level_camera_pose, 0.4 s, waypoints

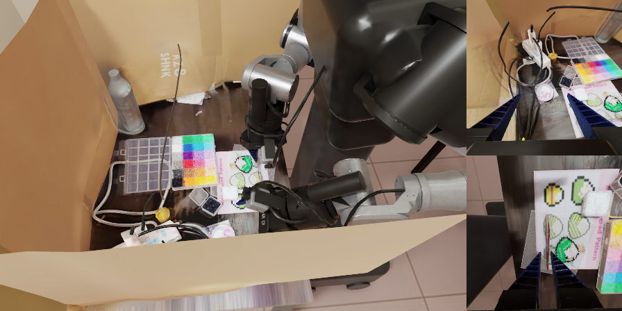R 78 800 529, 2 99 -16, -100 0 -8, 21. L 10 717 295, -80 60 7, 8 -1 100, 103. Camera 827, 0 83 56, 100 0 0
R520700382502599484400500492021 L503679324420560507508499600103

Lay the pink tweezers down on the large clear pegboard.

R519694382501598483400500492050
